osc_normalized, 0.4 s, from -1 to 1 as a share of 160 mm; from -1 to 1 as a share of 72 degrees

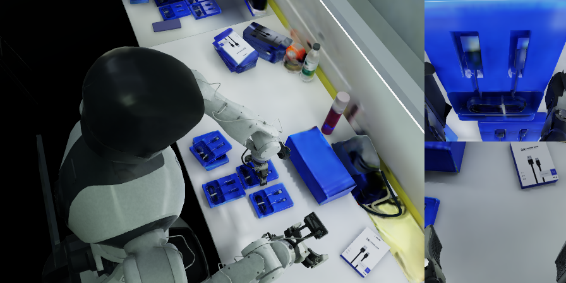R 458 -250 219, 82 10 -57, 14 -99 2, 120. L 458 107 8, 0 0 -100, 0 -100 0, 103. Camera 56 -435 1348, 18 47 -86, 94 -35 0

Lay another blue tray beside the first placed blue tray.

[0.000, 0.000, 0.000, 0.000, 0.000, 0.000, -1.00, -0.003, 0.002, 0.054, -0.127, -0.002, -0.007, -0.96]
